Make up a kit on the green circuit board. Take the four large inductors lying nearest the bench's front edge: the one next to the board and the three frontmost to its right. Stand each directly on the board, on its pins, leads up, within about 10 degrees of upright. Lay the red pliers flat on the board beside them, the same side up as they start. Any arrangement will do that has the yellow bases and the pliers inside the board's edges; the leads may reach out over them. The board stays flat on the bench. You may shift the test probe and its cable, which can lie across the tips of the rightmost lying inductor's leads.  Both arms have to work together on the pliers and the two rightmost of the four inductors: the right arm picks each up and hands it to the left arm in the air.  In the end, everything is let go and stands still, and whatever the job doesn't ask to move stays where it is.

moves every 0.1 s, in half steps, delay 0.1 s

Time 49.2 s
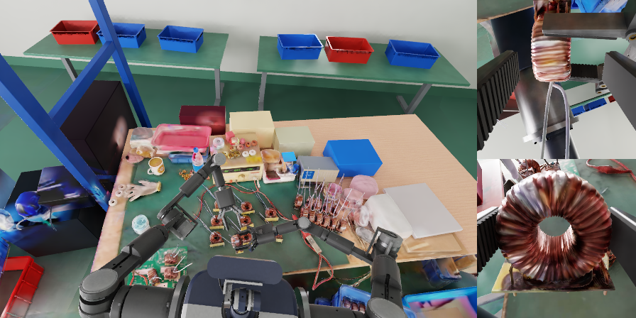C549 R501788371409541489497518598066e647744337 L503778382532563429593465510059e432732375

L501524467
L502528458
L506532460e471542487
L508532465e471530492
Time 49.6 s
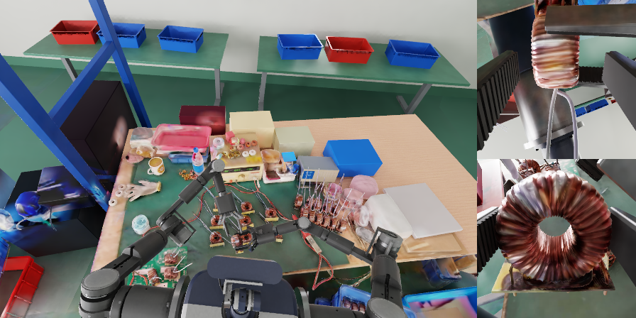C549 R501788371409541489497518598066e647744337 L504783375532562428593463509059e429740372

L504532470
L511530468
L509522474
L507516481e485508499
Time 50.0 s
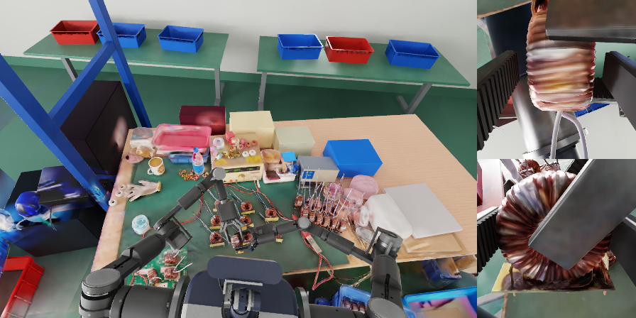C549 R501788371409541489497518598066e647744337 L506788369531562428593464509059e426744370

L503508491502500501460e485498505
L496504499502500501460
L497500501500500500460
L500502500500500500463
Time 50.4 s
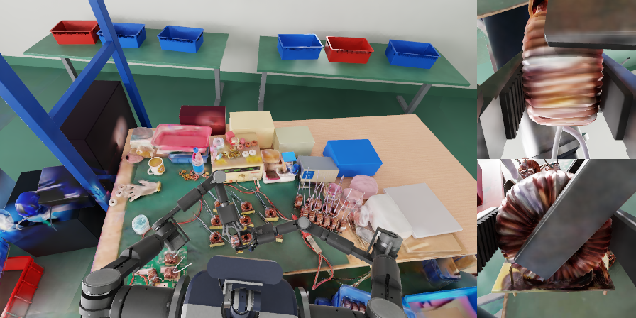C549 R501788371409541489497518598066e647744337 L506790368531563429593464509038e425745370

L500500500500500500463
L500500500500500500464
hold
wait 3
R500500500500500500514
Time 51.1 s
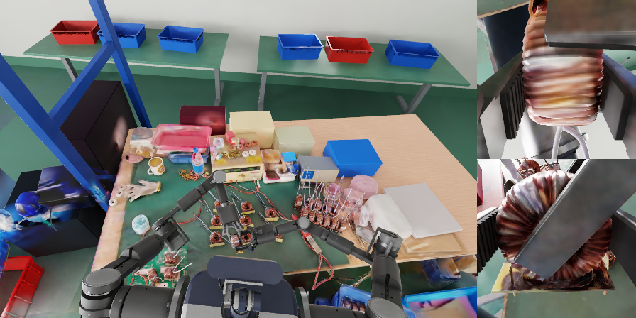C549 R501788371409541489497518598066e647744337 L506790368531563429593464509038e425745370

R499500502500500500510
R500500500500500500510
R500500500500500500507
hold
